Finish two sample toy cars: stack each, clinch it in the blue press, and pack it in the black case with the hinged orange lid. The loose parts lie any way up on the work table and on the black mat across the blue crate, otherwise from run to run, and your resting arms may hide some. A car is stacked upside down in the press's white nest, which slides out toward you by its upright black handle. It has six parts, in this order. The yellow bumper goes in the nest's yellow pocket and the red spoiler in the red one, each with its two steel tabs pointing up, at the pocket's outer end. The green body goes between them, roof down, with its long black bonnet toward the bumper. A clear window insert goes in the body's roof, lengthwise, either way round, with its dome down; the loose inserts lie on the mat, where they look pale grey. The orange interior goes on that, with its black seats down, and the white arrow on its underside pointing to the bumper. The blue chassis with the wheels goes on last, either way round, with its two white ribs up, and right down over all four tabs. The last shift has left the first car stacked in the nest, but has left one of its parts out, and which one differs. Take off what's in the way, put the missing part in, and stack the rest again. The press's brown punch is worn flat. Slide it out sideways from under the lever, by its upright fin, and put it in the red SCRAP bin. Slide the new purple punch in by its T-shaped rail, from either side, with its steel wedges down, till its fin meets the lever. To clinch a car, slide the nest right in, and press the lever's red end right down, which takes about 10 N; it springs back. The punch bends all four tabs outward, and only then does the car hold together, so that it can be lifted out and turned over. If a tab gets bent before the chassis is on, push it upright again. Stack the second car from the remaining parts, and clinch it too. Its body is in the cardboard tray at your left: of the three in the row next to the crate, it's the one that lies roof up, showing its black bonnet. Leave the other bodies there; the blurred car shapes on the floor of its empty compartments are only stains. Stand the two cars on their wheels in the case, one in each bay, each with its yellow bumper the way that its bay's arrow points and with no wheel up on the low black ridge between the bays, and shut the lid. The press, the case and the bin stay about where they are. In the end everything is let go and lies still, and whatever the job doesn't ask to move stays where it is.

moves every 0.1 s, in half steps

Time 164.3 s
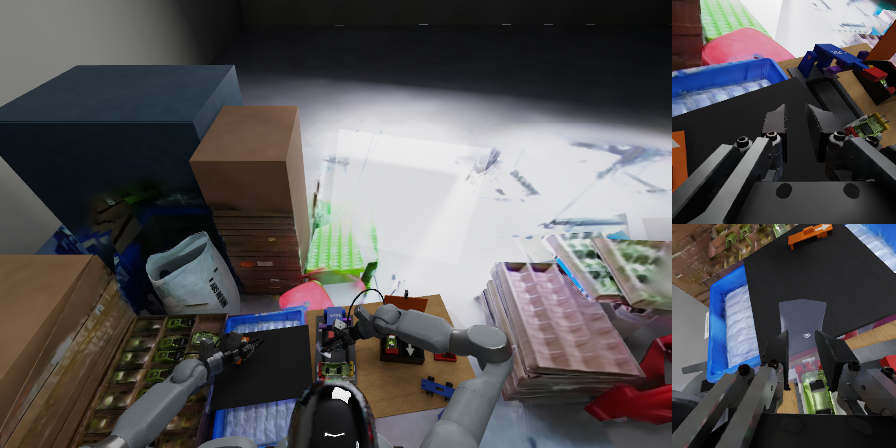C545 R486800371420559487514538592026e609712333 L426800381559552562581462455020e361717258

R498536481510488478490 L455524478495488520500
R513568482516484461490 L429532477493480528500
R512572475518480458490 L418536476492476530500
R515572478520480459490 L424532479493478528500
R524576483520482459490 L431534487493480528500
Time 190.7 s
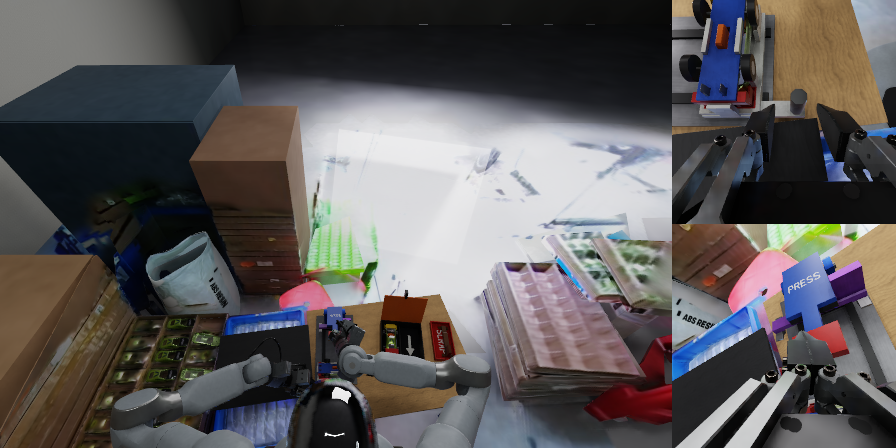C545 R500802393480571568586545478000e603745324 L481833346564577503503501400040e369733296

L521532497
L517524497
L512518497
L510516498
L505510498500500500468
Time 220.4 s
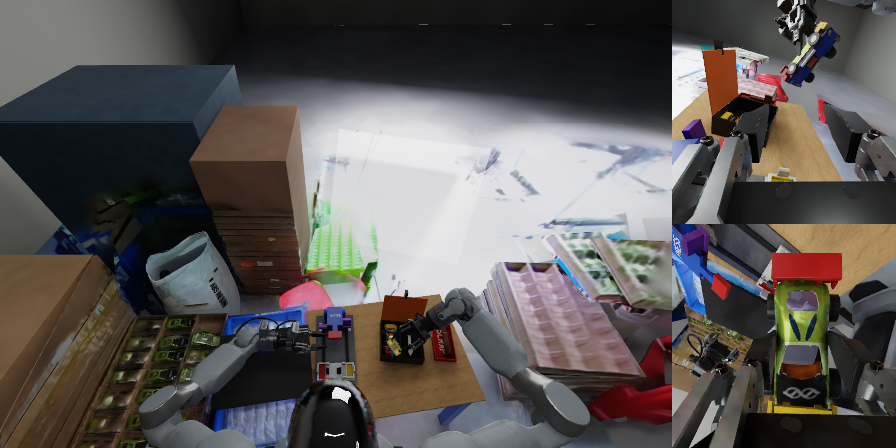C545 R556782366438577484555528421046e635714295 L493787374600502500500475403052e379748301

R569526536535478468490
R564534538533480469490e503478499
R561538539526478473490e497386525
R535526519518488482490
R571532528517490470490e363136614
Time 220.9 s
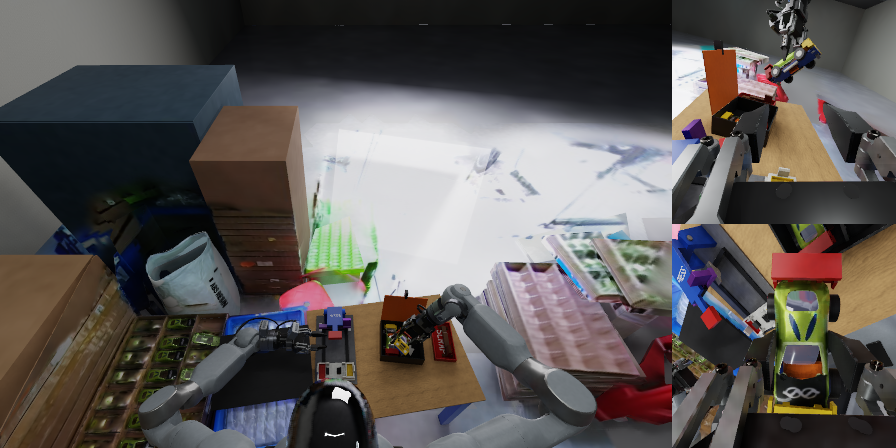C545 R563788375454588494571533438046e633700299 L493787374600502500500475403052e379748301

R559536520518492473490e232086673
R589526509517498470490e215114653
R644506510516510468490e243168605
R686484519516518468490e284232556
R690464530517522470490e338304517
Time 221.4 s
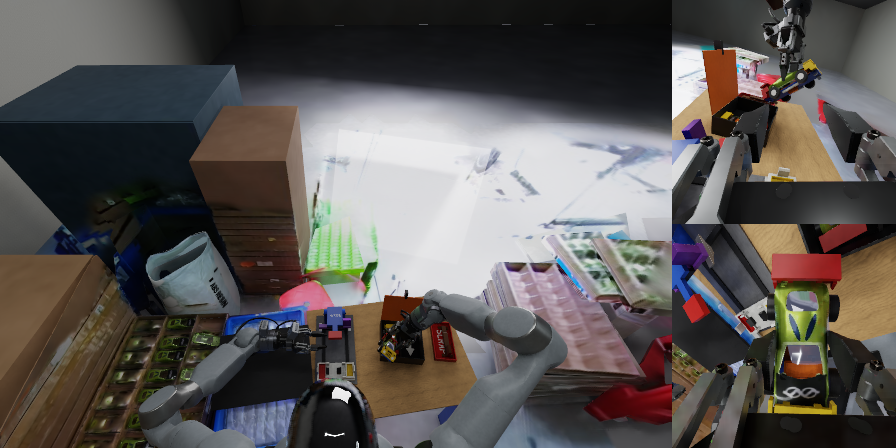C545 R558796374458590495577533445046e609663321 L493787374600502500500475403052e379748301

R651460528513518477490e397380497
R574482507504508487490e463460493
R510502494e488494503
hold
R504498502
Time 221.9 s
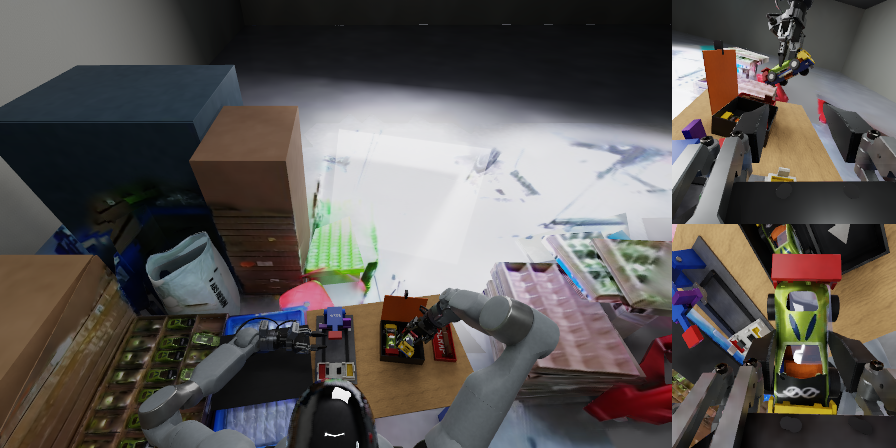C545 R572792376465594501576529442046e598650320 L493787374600502500500475403052e379748301

R505498503
R505500503
R504500502
R504500502
R504500502
R504500502
R505500503
R504500502
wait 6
R502500501496512498490
R502500501492524498490
R504500497484540497490e504500495
R504502495478554494490e512502493
R496500498479560497490
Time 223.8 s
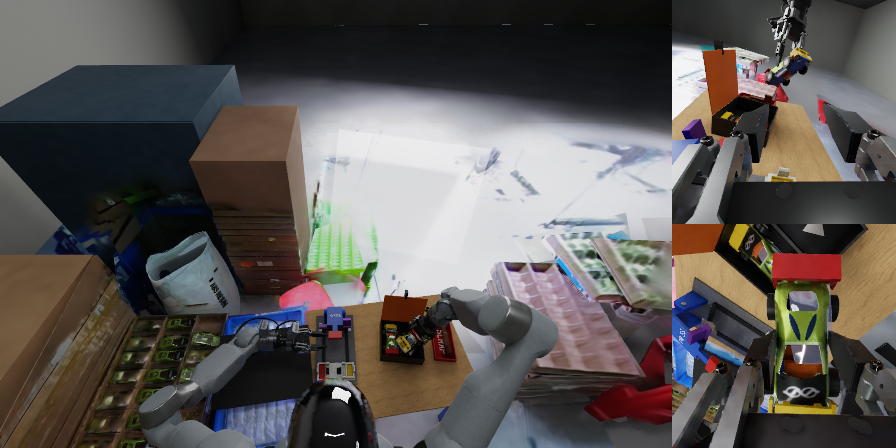C545 R572792377468595501550518416046e597649320 L493787374600502500500475403052e379748301

R496498498478564496490
R503500495476564495490e516504490
R504502495478564494490e532510484
R496500500480568499490
R494498499481566498490
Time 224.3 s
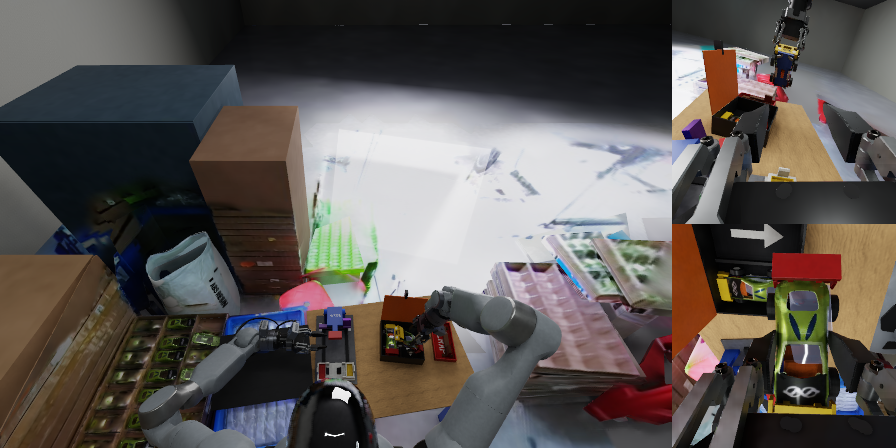C545 R573792377472596501489498401046e599650319 L493787374600502500500475403052e379748301

R501502498481566498490
R499502497481566498490e522510491
R500502500481566498490e528514489
R495502502482566500490
R498502504485566499490
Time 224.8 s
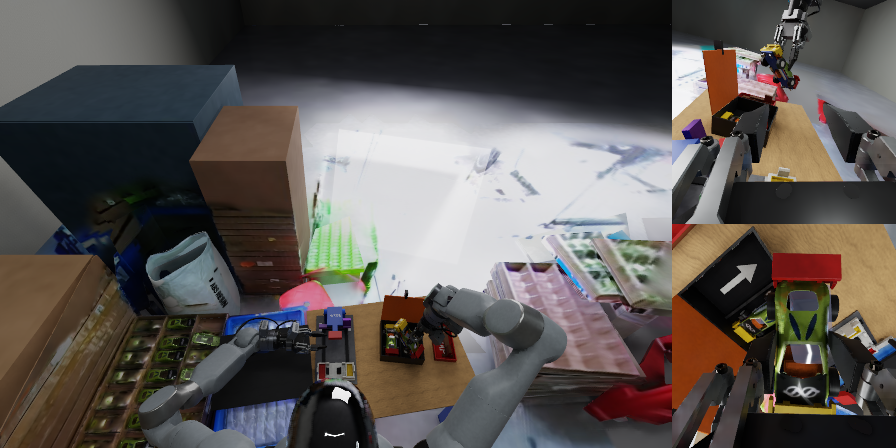C545 R574793378476597501432484428046e601651318 L493787374600502500500475403052e379748301

R503504504486568498490
R502504501485568499490
R500504500487566500490
R504506502487568500490
R504508502487568500490e467488517
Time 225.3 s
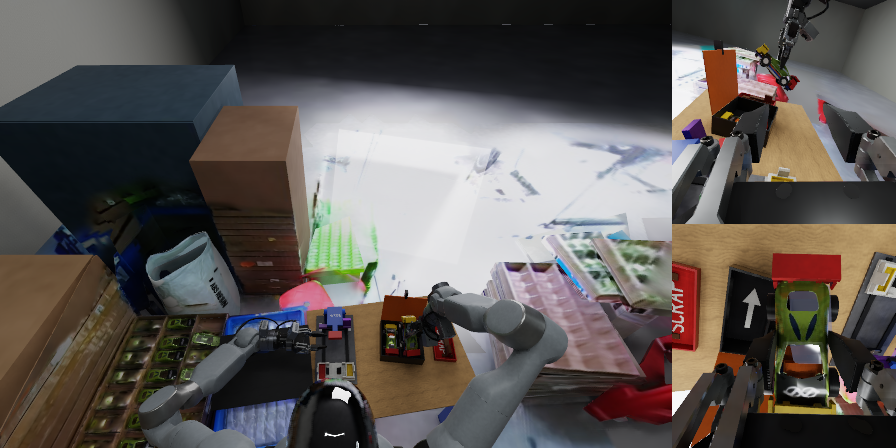C545 R575794380478597505403479488046e601651319 L493787374600502500500475403052e379748301

R506510501487568498490e462486519
R512510503487568498490
R508510502488568501490
R511512505491568500490
R513512506493568501490e520510496
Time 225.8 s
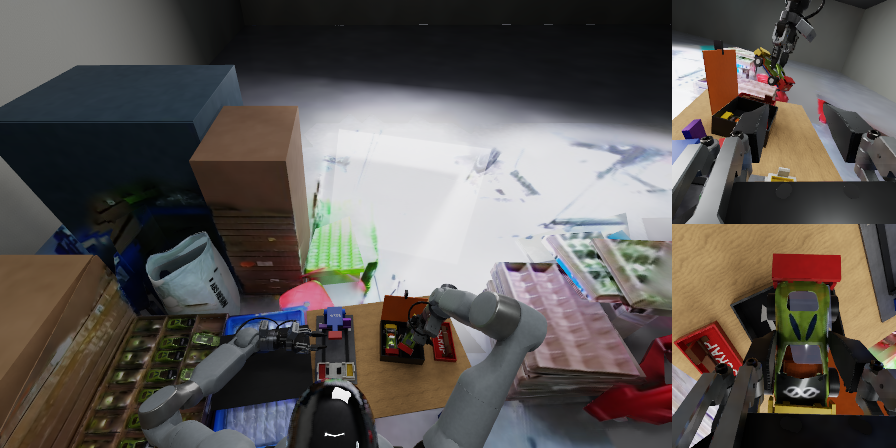C545 R578796382482598509417480552046e593649323 L493787374600502500500475403052e379748301

R512514503493568501490e539518488
R497508501496538505490
R489502499499506502490
R494500499
R496500498
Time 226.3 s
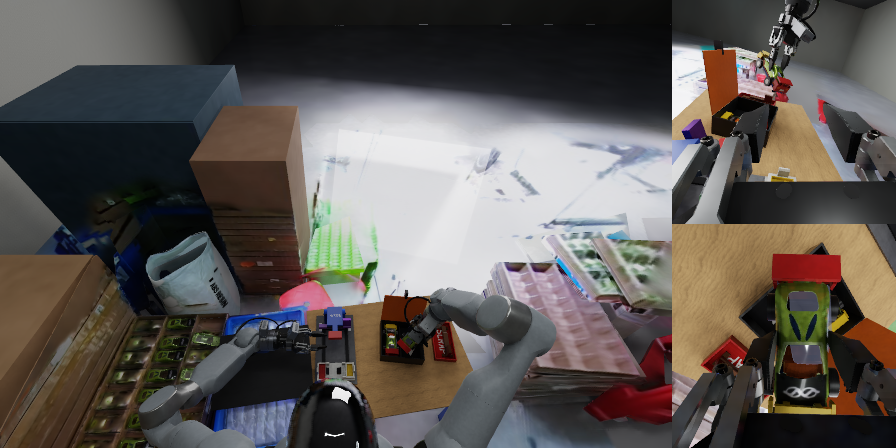C545 R579797383484598510431482570046e598651321 L493787374600502500500475403052e379748301

R496500498
R496500500
R496500500
R496500500
R496500500
R496500500
R500506504498530504490
R505512509496562505490
R513516506496570505490e534520490
R510516507497568505490e545526484
R505518509498568508490
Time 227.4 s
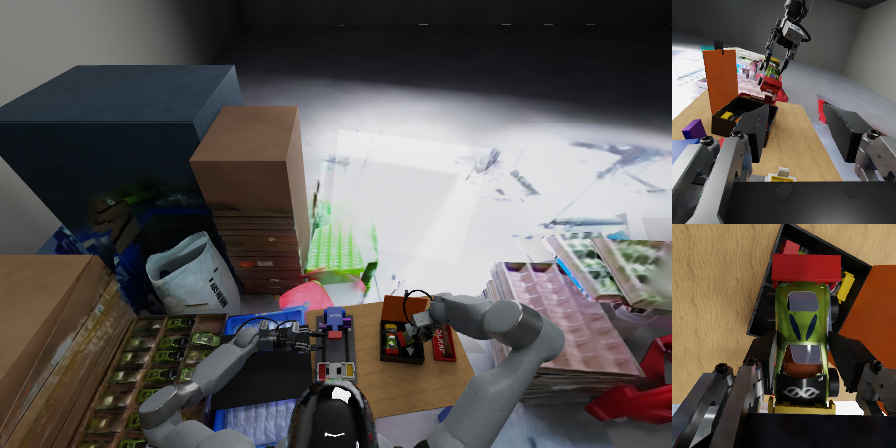C545 R581800385487598516481481596046e604655320 L493787374600502500500475403052e379748301

R502518510500568509490
R507520512502570510490
R507522512504568511490
R506524514506568512490e553548481
R506526512506568512490e554554480
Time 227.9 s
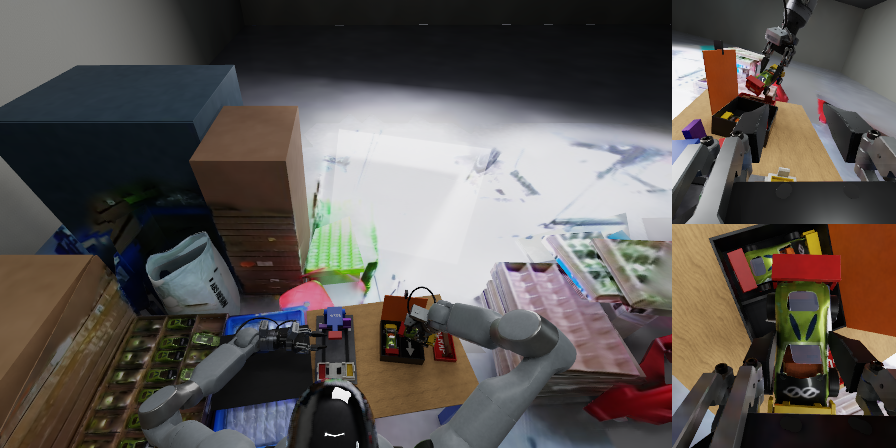C545 R584806389493596526546480586046e613663317 L493787374600502500500475403052e379748301

R501528512506568514490
R501528516510566516490
R504530515512566517490
R505534513512566517490
R501534516513562520490
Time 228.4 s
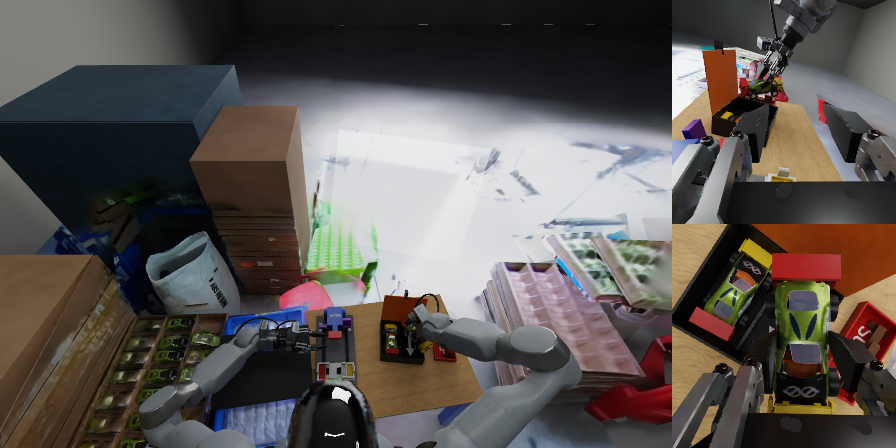C545 R586814394500592539591484539046e622678314 L493787374600502500500475403052e379748301

R501534516515560520490
R504530515514550518490
R502528510511540514490
R502520510510530511490
R502516510507522508490
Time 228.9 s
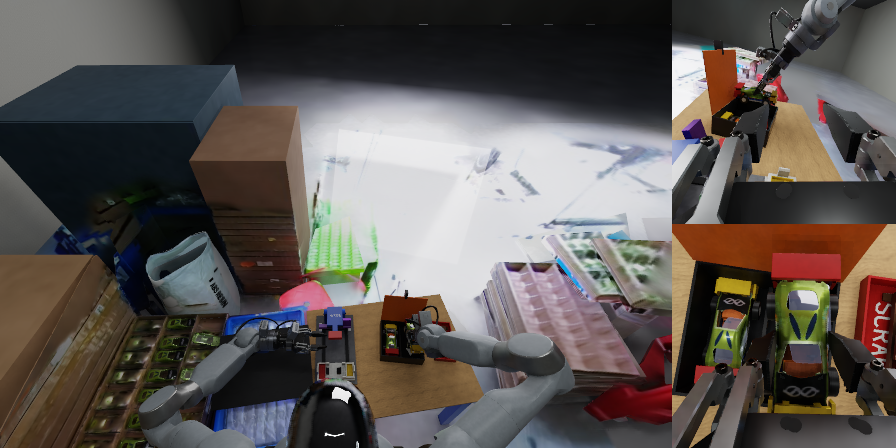C545 R586821397504588547600496500046e625688315 L493787374600502500500475403052e379748301

R505512509506518505490
R505508509506514505490e507522495
R504506506505512504490e508520493
R506504505503510504490
R502502505504506502490
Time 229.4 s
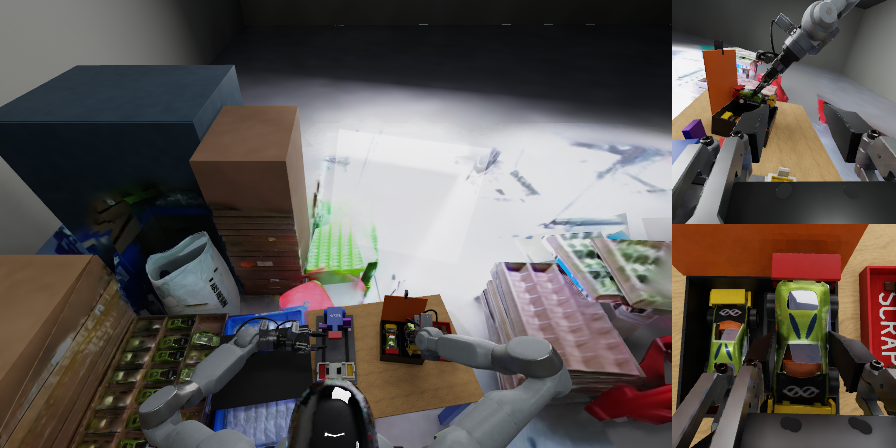C545 R586823398505587549599500489046e626692315 L493787374600502500500475403052e379748301

R504498506
hold
hold
hold
R501516498496500498490
R501534494493498497490
